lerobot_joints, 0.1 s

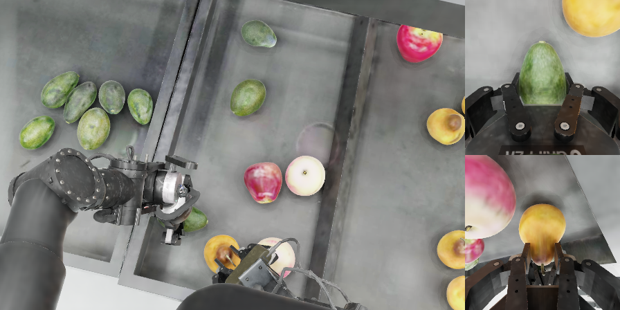R joints 30 5 -5 65 -127 12 -20, 242 74 79, 34 56 -76, -86 52 0, 35. L joints -56 4 32 -47 -56 19 21, 298 188 22, 1 -9 -100, -99 -12 0, 58. Camera 93 17 1297, 27 9 -96, 30 -95 0
{"right_j1.pos": 30.4, "right_j2.pos": 5.3, "right_j3.pos": -4.8, "right_j4.pos": 64.8, "right_j5.pos": -126.9, "right_j6.pos": 12.2, "right_j7.pos": -20.3, "right_grip.pos": 40, "left_j1.pos": -55.8, "left_j2.pos": 4.4, "left_j3.pos": 32.1, "left_j4.pos": -46.9, "left_j5.pos": -56.0, "left_j6.pos": 19.3, "left_j7.pos": 21.1, "left_grip.pos": 66}

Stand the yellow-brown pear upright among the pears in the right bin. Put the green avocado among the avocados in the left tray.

{"right_j1.pos": 30.6, "right_j2.pos": 4.8, "right_j3.pos": -4.6, "right_j4.pos": 66.1, "right_j5.pos": -126.7, "right_j6.pos": 12.8, "right_j7.pos": -20.8, "right_grip.pos": 33, "left_j1.pos": -57.5, "left_j2.pos": 6.3, "left_j3.pos": 31.7, "left_j4.pos": -51.5, "left_j5.pos": -56.3, "left_j6.pos": 21.1, "left_j7.pos": 19.8, "left_grip.pos": 60}
